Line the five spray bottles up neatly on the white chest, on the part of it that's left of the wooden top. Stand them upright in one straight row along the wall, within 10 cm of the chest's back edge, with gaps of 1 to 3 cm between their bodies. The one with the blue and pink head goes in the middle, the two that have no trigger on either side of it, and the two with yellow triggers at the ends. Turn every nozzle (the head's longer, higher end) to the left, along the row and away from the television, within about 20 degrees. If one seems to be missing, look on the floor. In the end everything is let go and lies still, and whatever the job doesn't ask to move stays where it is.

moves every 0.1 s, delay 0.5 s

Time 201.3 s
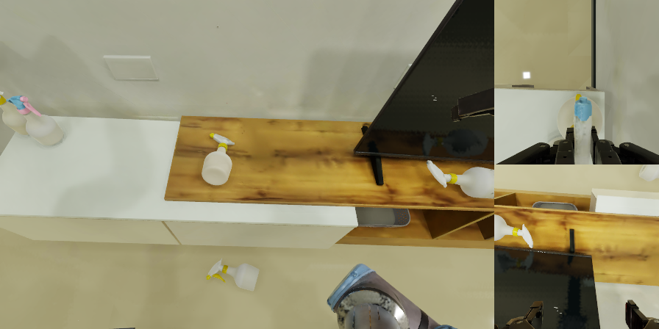C558 R605584330501587549400503497088 L309646402501600502502498600019

L500499500500500500514
hold
hold
hold
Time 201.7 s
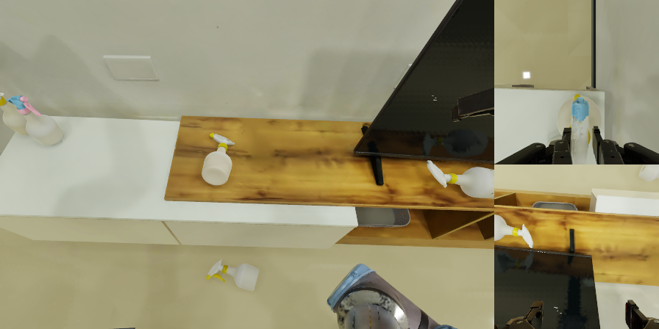C558 R605584330501587549400503497088 L309646402501600502502498600041

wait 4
L499477499
L499453499500501501500
L499455499
L499464498
L500479499
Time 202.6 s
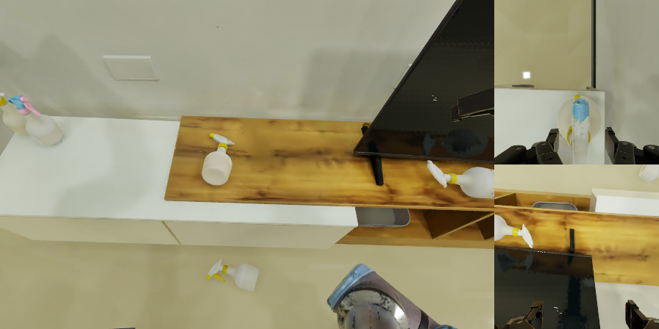C558 R605584330501587549400503497088 L309646402501600502502498600055

L500490499
L500496500
hold
hold
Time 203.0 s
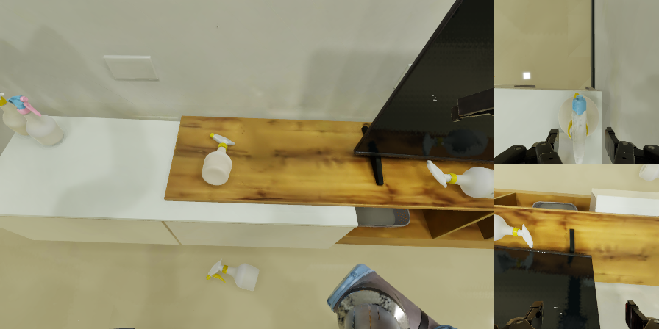C558 R605584330501587549400503497088 L309637402500600502502498600055

hold
hold
hold
hold
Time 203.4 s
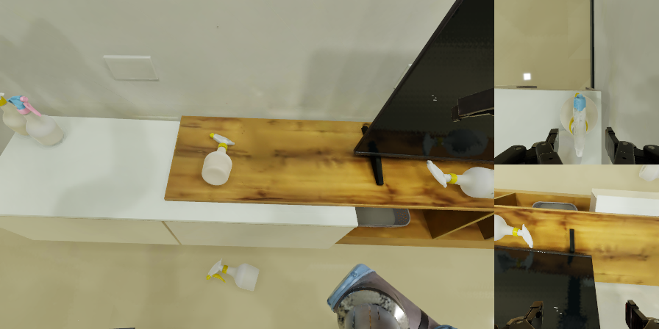C558 R605584330501587549400503497088 L309634402500600502503498600055

hold
hold
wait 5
L513502495499504495500
L540507483495514484500
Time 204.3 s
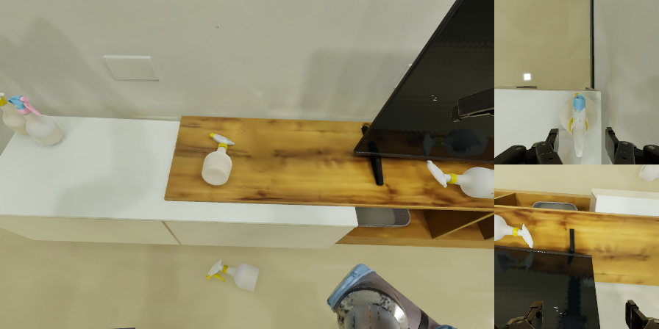C558 R605584330501587549400503497088 L309634402500600502503498600055

L567508471493523473500
L573504468493525470500
L559500474495520475500
L539498483497513483500
L522497491499507491500
L510497495500503495500
L505497497
L502497498
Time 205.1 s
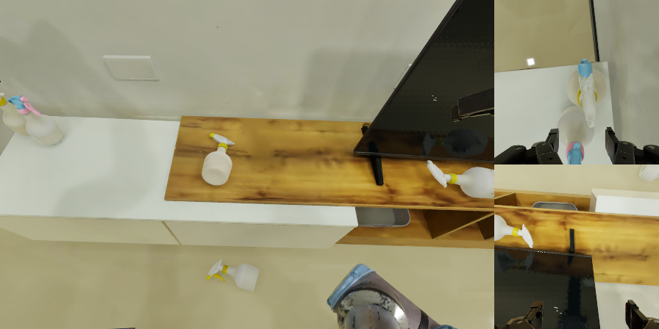C558 R605584330501587549400503497088 L321637397517598496518501598055

L501497499
L499497499
L498498500
hold
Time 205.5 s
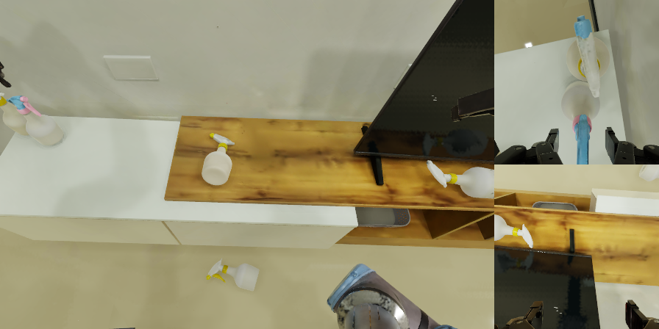C558 R605584330501587549400503497088 L329637394528596492526501597055

hold
hold
hold
hold
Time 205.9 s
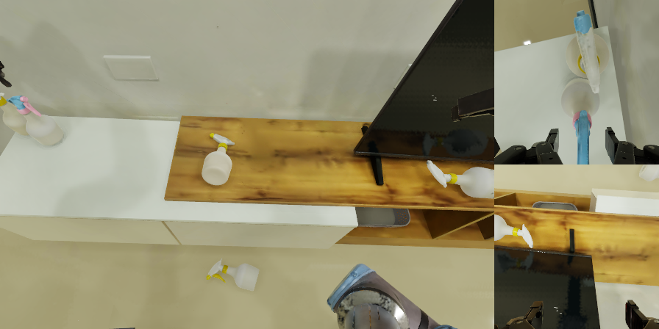C558 R605584330501587549400503497088 L329636393528596492526500596055

L500502500
L501503500
L501503500
L501502500
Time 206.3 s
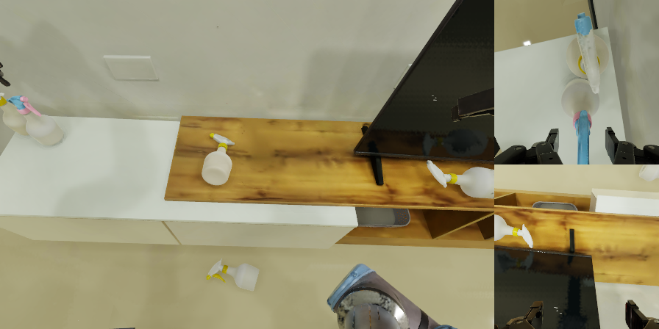C558 R605584330501587549400503497088 L329636393528596493526500597055

hold
hold
hold
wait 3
L503511501
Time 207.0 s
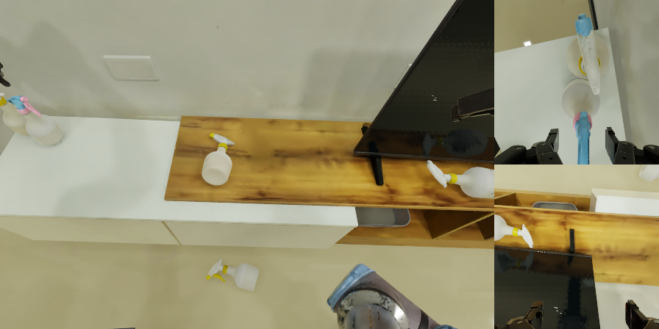C558 R605584330501587549400503497088 L329636393528596492526500597055

L510537501
L518563499500501501500
L520567496
L517553496
L511535496
L506518497
L503507498
hold
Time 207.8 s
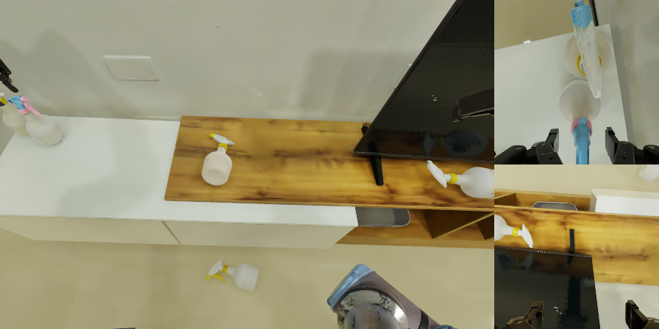C558 R605584330501587549400503497088 L331644394528596492526500596055

L499498500
L499496500
L498496501
L498496501
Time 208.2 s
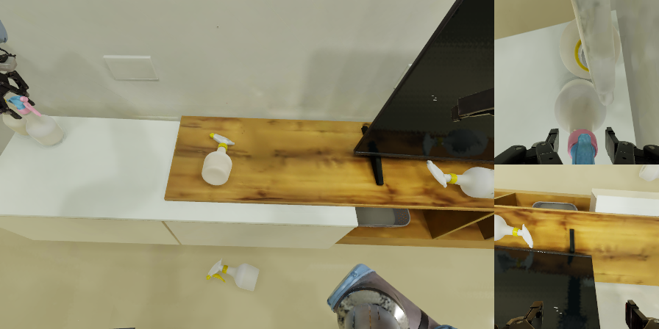C558 R605584330501587549400503497088 L334656393527596492527501596055

L499496501
L499498500
hold
L499502499
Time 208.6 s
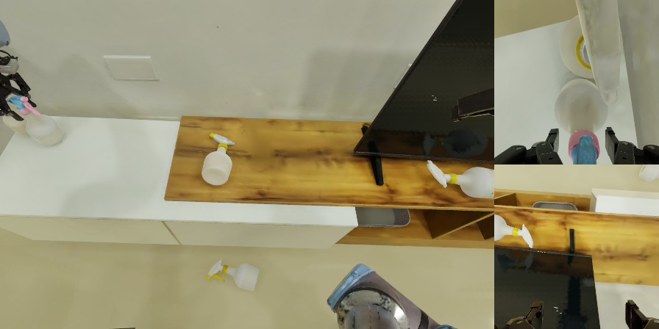C558 R605584330501587549400503497088 L335656392527596492527500596055

L499503499
L500503499
L500503500
L501502500
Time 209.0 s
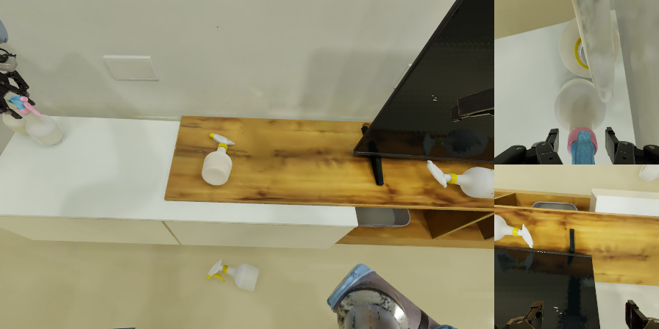C558 R605584330501587549400503497088 L335654393527596492527500596055

hold
hold
hold
hold
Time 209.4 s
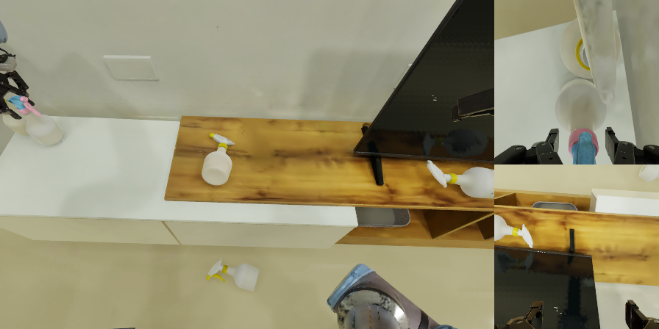C558 R605584330501587549400503497088 L334655393527596492527500596055

hold
hold
L500499500500500500460
L500499500500500500460
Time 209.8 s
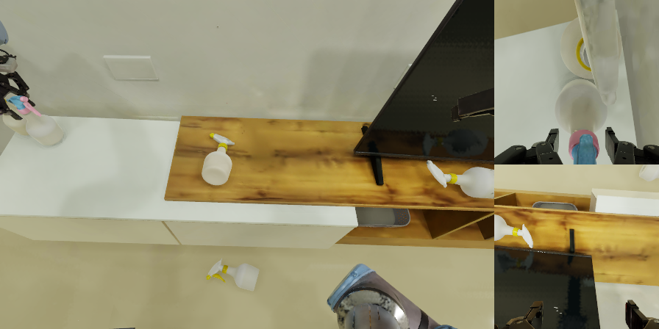C558 R605584330501587549400503497088 L334656392527596492527500596055

L500499500500500500460
hold
L500499500500500500460
L500499500500500500471
L500499500500500500475
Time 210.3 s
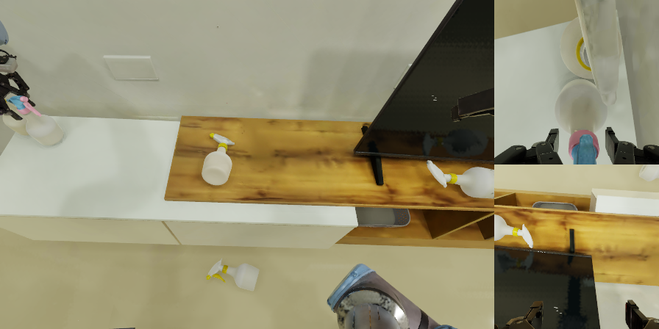C558 R605584330501587549400503497088 L334656392527596492527500596055

L500499500500500500475
L500500500500500500475
hold
hold
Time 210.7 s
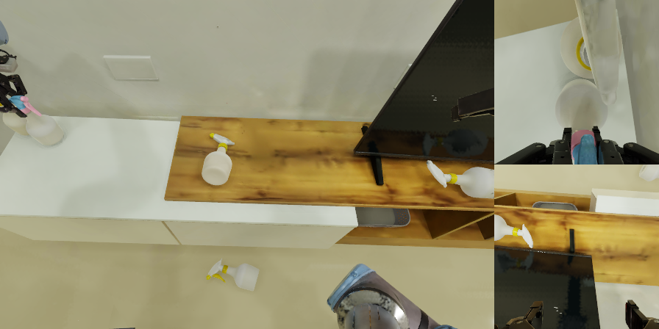C558 R605584330501587549400503497088 L334655392527596492527501596025

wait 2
L500483484
L500466467
L501449451501509501490
L500439440501517501490
L501433436501525501490
L501448449500521501490
L501447449500524501490
L500462463500517500490
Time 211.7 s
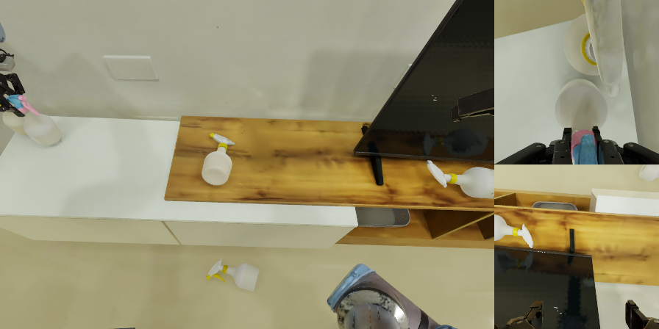C558 R605584330501587549400503497088 L335652390527596492527500596025

L499474474500512500490
L499485484500507500490
L499493491499503500490
L499497495
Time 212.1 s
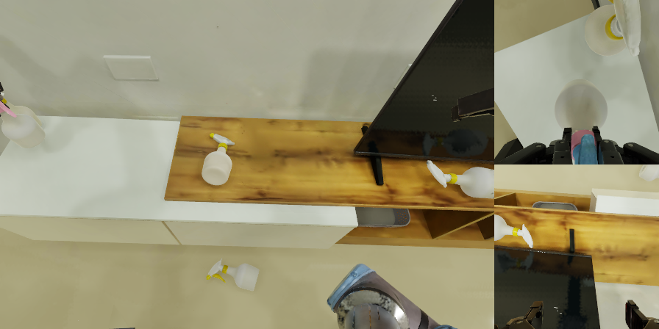C558 R605584330501587549400503497088 L335636375524596488544500590025

L499499497
L499499498
hold
hold
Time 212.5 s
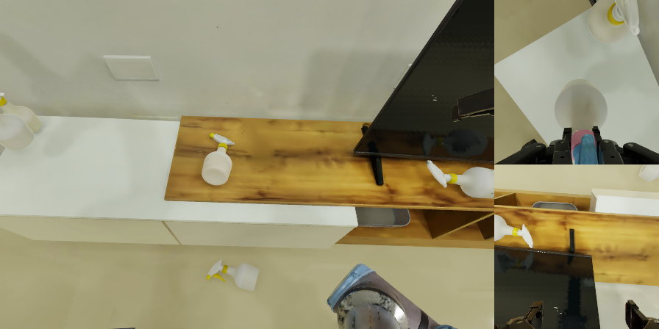C558 R605584330501587549400503497088 L335630369523596486553500585025

hold
hold
hold
L500500501501501500490
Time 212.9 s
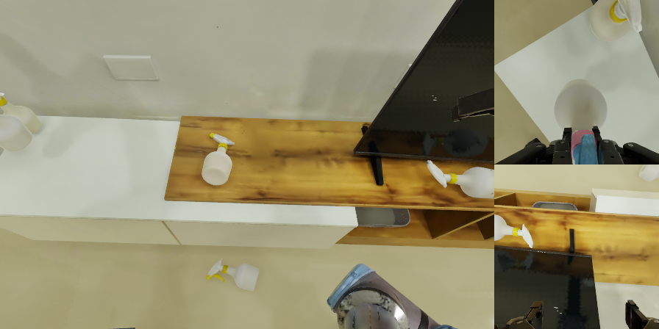C558 R605584330501587549400503497088 L335629368523596485553501585025

L501501502501504500490
L502503504502507501490
L504505506503512501490
L506508508503517501490
L508510511504522501490
L510511513505527502490
L512513515505532502490
L514515517506536502490
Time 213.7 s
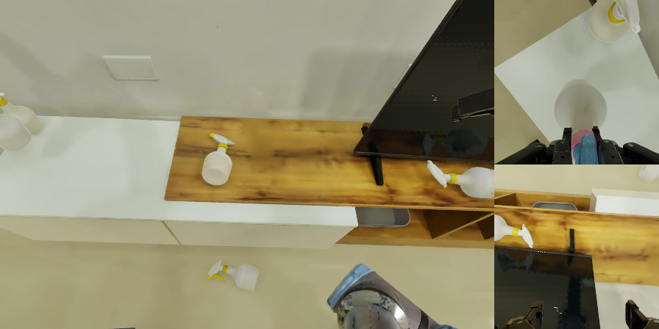C558 R605584330501587549400503497088 L335629369522596485556500583025

L515515518506540503490
L516516520506544503490
L518517521505547503490
L519517522505549504490
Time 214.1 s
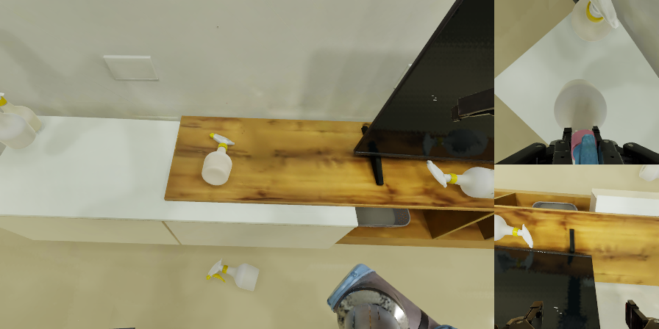C558 R605584330501587549400503497088 L337632371518597485571498571025

L520518523504551504490
L521518524504553504490
L522517524503555504490
L523517525502556504490
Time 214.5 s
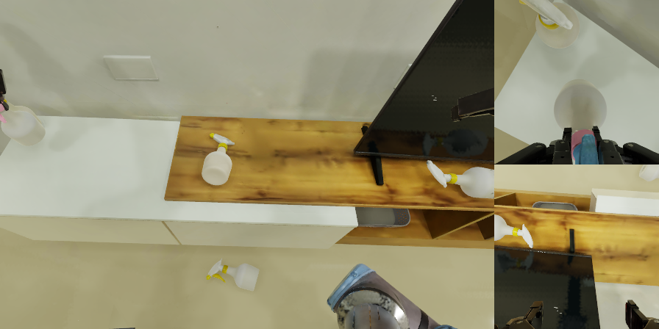C558 R605584330501587549400503497088 L340635375512598485588496547025

L524516525502556505490
L525516525501556505490
L526515524500555506490
L526515523499554506490
